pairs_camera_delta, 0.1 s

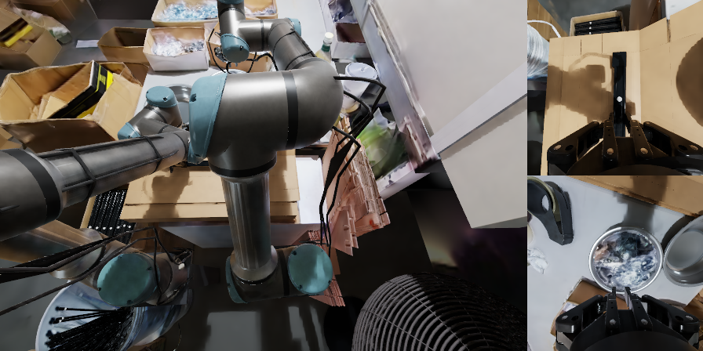R -125 -460 844, -13 8 99, -96 24 -14, 21. L -320 -54 836, -11 54 84, -3 -84 54, 27. Camera 754, 3 -43 -90

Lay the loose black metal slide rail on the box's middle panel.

R: rotation rx=-0.1 ry=+0.0 rz=+0.0 grip=+39 | L: position x=+0 y=+2 z=+5 rotation rx=+0.0 ry=+0.0 rz=-0.1 grip=-27
